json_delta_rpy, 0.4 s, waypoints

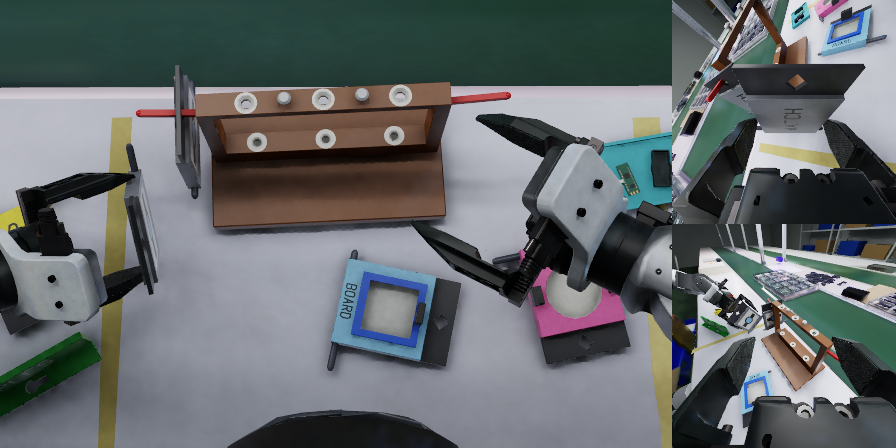R 266 -73 192, 51 82 -26, 85 -53 0, 82. L 257 172 73, 45 -75 -49, -83 -15 -54, 72. Camera 87 5 847, 22 1 -98, 0 -100 -1

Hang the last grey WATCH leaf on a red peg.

{"right": {"position": {"x": -0.1, "y": 0.1, "z": 0.0}}, "left": {"position": {"x": 50.6, "y": 19.7, "z": -1.7}, "rotation": {"roll": -0.5, "pitch": 8.2, "yaw": 2.4}, "grip": 0.74}}
